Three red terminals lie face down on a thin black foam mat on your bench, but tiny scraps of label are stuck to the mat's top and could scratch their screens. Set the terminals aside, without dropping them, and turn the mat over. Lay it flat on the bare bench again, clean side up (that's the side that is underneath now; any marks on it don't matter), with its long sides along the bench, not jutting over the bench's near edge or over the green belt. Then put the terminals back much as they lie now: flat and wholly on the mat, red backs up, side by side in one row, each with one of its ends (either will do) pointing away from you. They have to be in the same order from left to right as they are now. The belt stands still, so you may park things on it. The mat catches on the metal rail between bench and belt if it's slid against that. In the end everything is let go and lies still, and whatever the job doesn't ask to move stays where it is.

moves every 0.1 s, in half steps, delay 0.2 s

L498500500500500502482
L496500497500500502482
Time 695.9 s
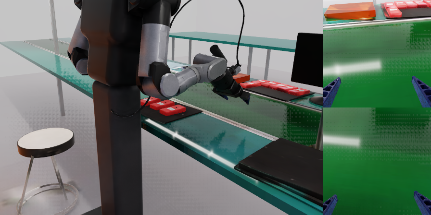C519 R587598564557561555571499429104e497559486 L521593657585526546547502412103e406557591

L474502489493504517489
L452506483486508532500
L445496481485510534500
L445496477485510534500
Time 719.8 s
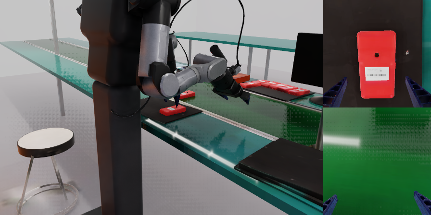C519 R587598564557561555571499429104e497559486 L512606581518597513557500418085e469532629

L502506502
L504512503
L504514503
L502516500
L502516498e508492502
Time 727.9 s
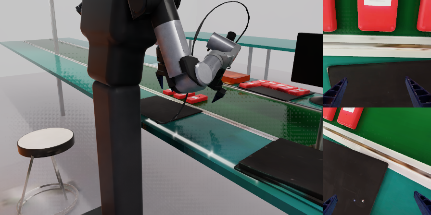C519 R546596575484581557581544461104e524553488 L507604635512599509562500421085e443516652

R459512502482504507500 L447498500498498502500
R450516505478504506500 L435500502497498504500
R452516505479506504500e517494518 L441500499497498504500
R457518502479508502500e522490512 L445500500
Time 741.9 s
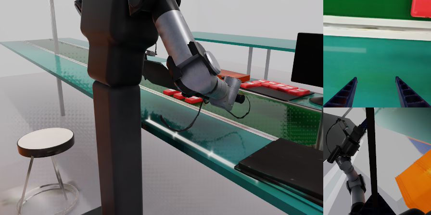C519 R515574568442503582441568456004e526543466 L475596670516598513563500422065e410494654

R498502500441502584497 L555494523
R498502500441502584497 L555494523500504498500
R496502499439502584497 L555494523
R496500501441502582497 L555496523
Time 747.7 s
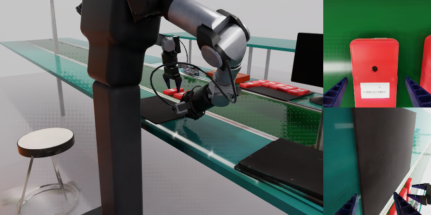C519 R522606558450553568468415542050e545522461 L520616673519597513557500418084e451521647

R515468487513500509500 L498504500
R512472490511502506500
R508476491507502507500
R505480493505500505500
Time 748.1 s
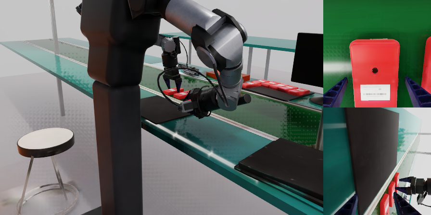C519 R526600554447543573474410534050e542522457 L520616673519597513557500418084e452522647

R507484495506500503500
R505486495505502505500
R505486497505502505500
R505484497
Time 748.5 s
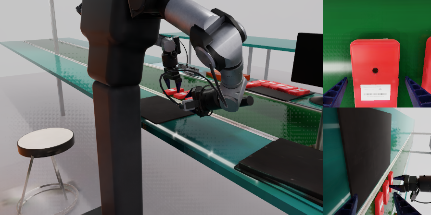C519 R526596553446539575477408531050e541522456 L520616673519597513558500418084e452522647

R504484499506500503500
R502490498
R502496500
R500496502
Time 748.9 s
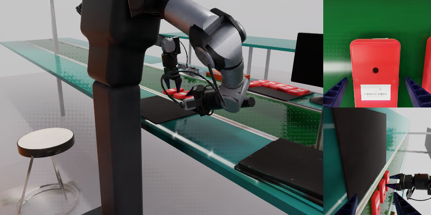C519 R527594552445536576478407528050e540521456 L520617673518597513558500418084e452522647

R502496502
R502496502
R502494502
R499494504
R499494504
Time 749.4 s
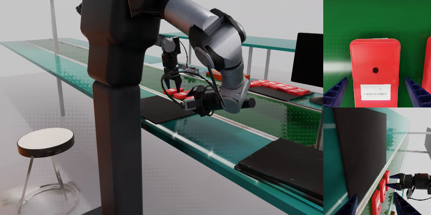C519 R527594552445535576479407528050e540522456 L520617673518597513558500418084e452522647

R502496502
R502496502
R502496502
R500496502
R500496502
R500496502
R502496502
R502496502
R500496502
R500496502
R502496502
R502496502
R502496502
R502496502
R502496502
R502496502
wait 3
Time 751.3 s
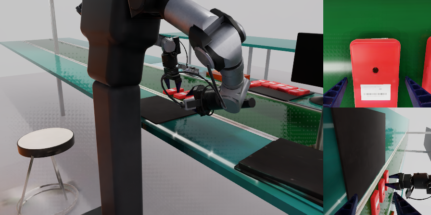C519 R527594552445535576479406528050e540522456 L520617673518597513558500418084e452522647

L500500500500502500460
L500500500500502500460
L500500500500500500460
L500500500500500500460
L500500500500500500460
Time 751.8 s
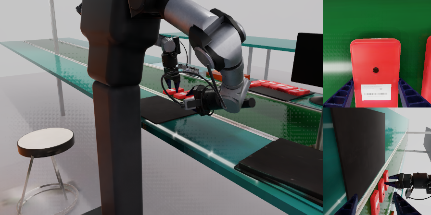C519 R527594552445535576479406528050e540522456 L520617673518597513557500418061e452522647

L500500500500500500460
L497468495
L495436493
L485440475
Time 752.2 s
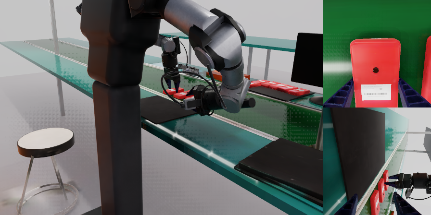C519 R527593552445535576479406528050e540522456 L519616672518598513557500418061e451521647

L475460450
L464480442
L464488444
L460494441
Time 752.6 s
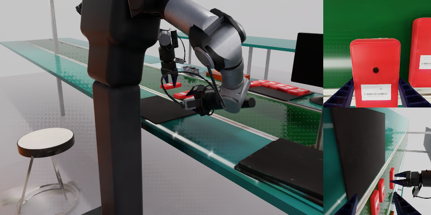C519 R527593552445535576479406528050e540522456 L515606666518597513558500418061e443516652

L457498437
L473498460
L473498460e474508499
L464496454e468508498
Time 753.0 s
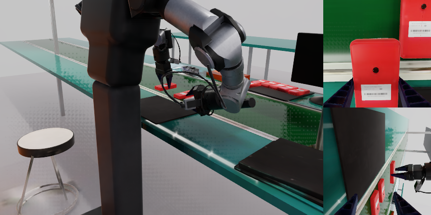C519 R527593552445535576479406528050e540522456 L507606655518598512557500418061e435515653

L457496437
L477494463
L475496461500500500490
L464496452
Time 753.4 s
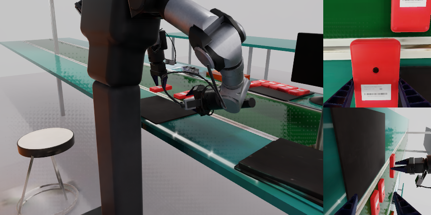C519 R527593552445535576479406528050e540522456 L500605645518598512557500418061e429516653

L455498436
L471498462
L473498462
L464496454
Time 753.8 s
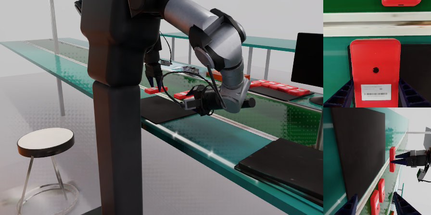C519 R527593552445535576479406528050e540522456 L493605636518598512558500418061e425517653

L455498436
L471498460
L481512470
L482524476
